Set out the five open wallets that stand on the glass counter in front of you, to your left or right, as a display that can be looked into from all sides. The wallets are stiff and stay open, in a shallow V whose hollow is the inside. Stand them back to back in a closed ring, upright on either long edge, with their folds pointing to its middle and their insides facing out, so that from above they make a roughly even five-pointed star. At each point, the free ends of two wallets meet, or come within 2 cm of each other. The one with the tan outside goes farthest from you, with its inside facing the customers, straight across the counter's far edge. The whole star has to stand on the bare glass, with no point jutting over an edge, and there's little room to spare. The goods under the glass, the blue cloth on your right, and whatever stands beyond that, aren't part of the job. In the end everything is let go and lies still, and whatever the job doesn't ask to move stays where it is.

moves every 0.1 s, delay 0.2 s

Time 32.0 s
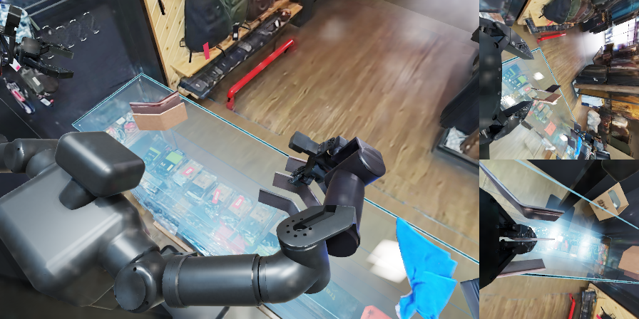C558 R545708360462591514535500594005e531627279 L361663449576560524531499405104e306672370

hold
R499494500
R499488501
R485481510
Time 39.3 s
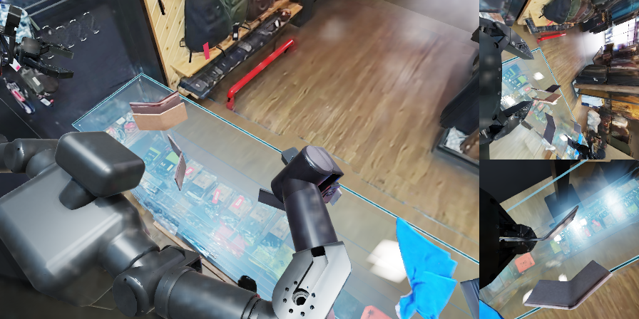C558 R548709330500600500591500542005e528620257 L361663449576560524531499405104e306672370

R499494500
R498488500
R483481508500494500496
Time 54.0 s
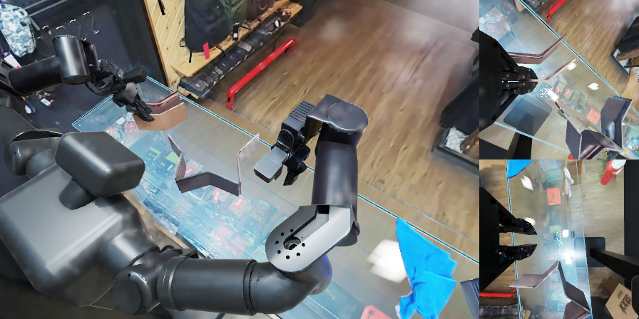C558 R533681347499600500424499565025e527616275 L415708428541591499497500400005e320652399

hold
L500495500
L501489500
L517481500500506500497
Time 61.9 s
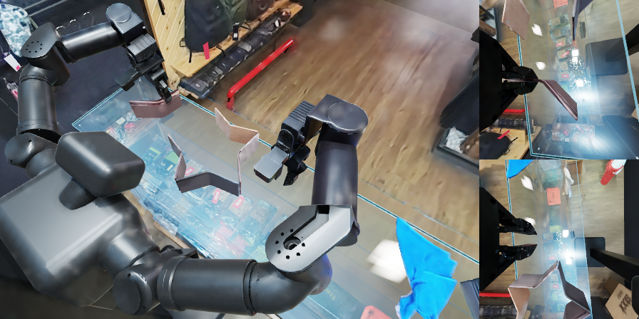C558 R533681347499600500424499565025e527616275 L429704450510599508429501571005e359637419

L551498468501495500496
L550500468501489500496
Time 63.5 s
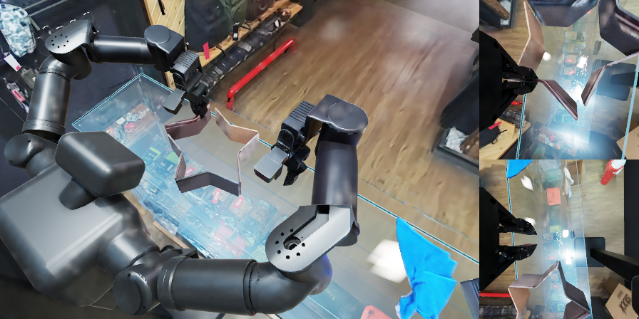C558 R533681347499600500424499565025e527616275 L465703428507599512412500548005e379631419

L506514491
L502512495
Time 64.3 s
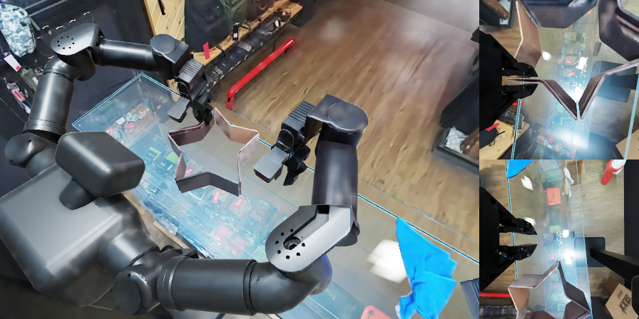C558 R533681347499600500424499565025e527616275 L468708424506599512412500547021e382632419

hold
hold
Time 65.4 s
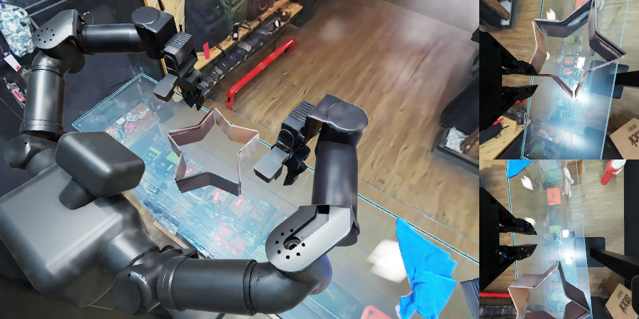C558 R533681347499600500424499565025e527616275 L459683424505599511412499547025e375624417

L453480507e453493490
L465491505
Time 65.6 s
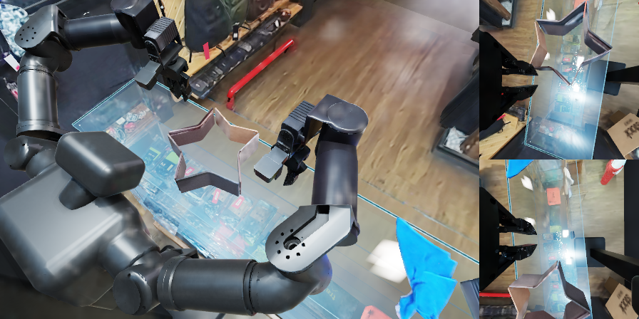C558 R533681347499600500424499565025e527616275 L449674425505599511412500548025e366622416

L480495503
L492498501
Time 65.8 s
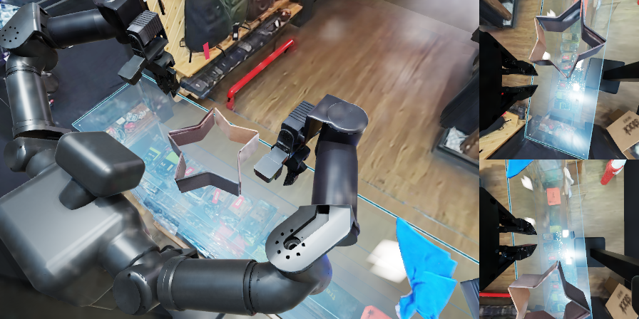C558 R533681347499600500424499565025e527616275 L441671427506599511412500547025e358621415

L497499500e496495497
Le498495497
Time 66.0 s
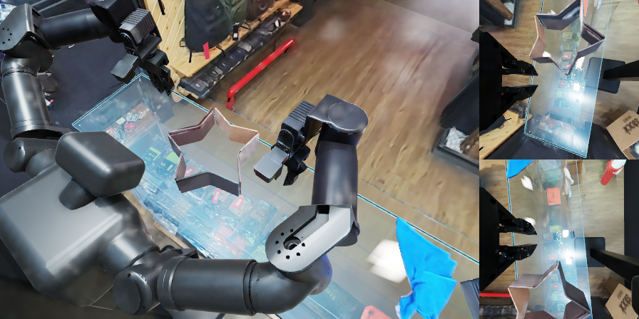C558 R533681347499600500424499565025e527616275 L438671427506599512412500547025e355621414

L500498500
hold
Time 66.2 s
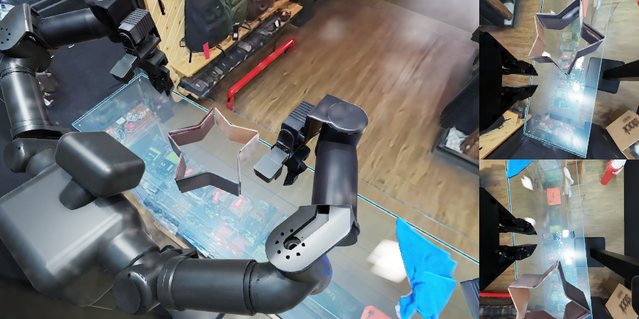C558 R533681347499600500424499565025e527616275 L437671427506599511412500547025e354621414

hold
hold
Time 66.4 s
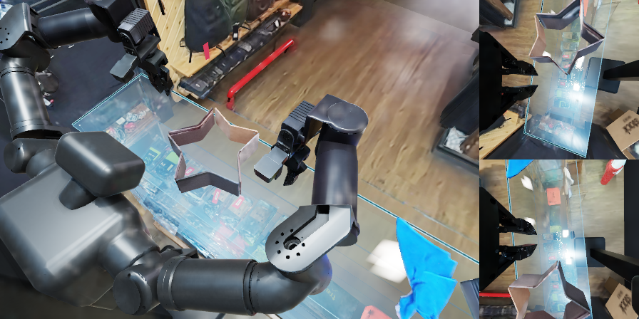C558 R533681347499600500424499565025e527616275 L437671427506599512412500547025e354620413

hold
hold
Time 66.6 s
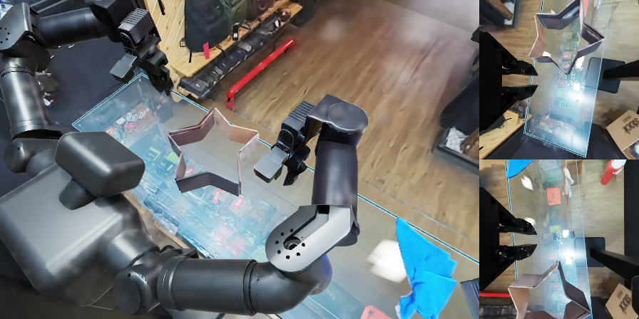C558 R533681347499600500424499565025e527616275 L437671427506599512412500547025e354620413

hold
hold
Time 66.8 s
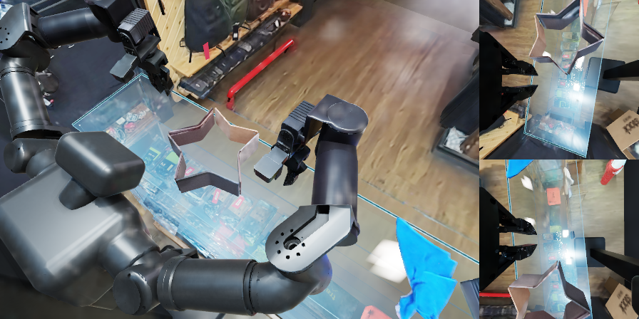C558 R533681347499600500424499565025e527616275 L437671427506599512412500547025e354620413

hold
hold
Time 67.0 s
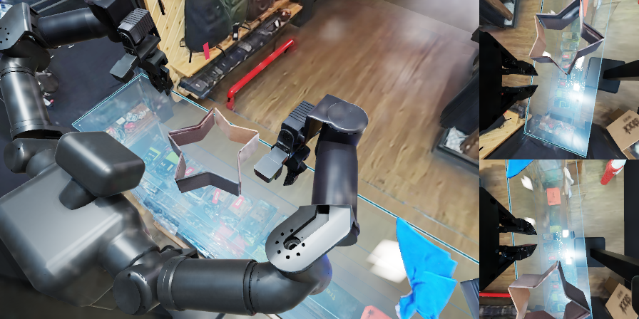C558 R533681347499600500424499565025e527616275 L437671427506599512412500547025e354620413

hold
hold
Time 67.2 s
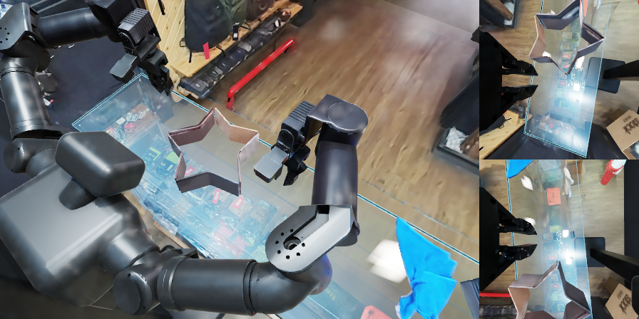C558 R533681347499600500424499565025e527616275 L437671427506599512412500547025e354620413

hold
hold
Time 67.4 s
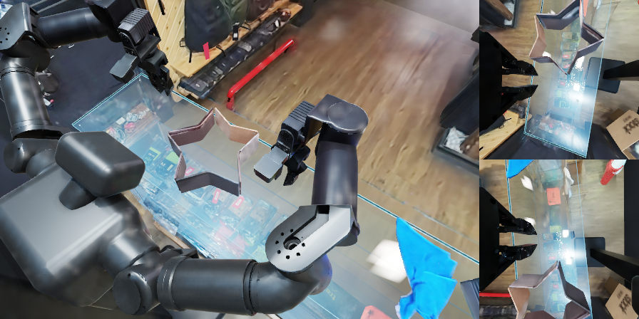C558 R533681347499600500424499565025e527616275 L437671427507599512412500547025e354620413

done
